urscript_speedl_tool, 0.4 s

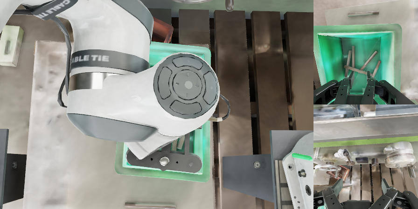R 486 342 345, -2 87 49, 100 4 -4, 89. L 49 656 83, 0 100 1, -99 0 12, 34. Camera 809, 5 98 18, 100 -5 0

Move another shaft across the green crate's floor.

speedl(in_tool([0.000, 0.000, 0.000, 0.00, 0.00, 0.00]), a=5) # right
rq_move(0) # right
speedl(in_tool([-0.070, 0.019, 0.084, -0.15, -0.04, 0.24]), a=5) # left
rq_move(158) # left
